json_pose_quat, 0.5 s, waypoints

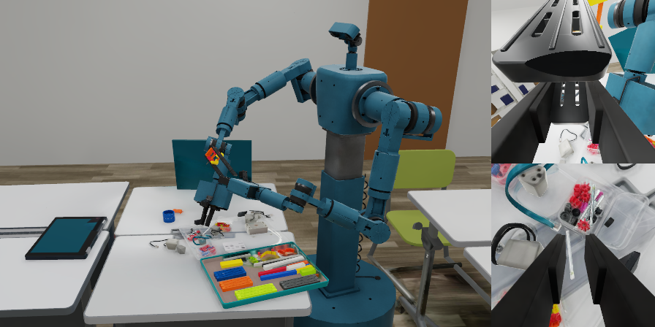R 624 34 40, 44 36 -82, 64 -77 1, 16. L 578 148 254, 51 -86 6, -77 -49 -41, 23. Camera 1036 1614 876, -32 -88 -34, -94 34 0
{"right": {"position": [0.624, 0.034, 0.040], "rotation": [0.098, -0.898, -0.327, -0.279], "gripper": 0.016}, "left": {"position": [0.578, 0.148, 0.254], "rotation": [0.218, 0.512, -0.455, 0.695], "gripper": 0.023}}

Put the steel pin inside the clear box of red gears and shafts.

{"right": {"position": [0.623, 0.037, 0.016], "rotation": [0.099, -0.896, -0.330, -0.279], "gripper": 0.017}, "left": {"gripper": 0.000}}
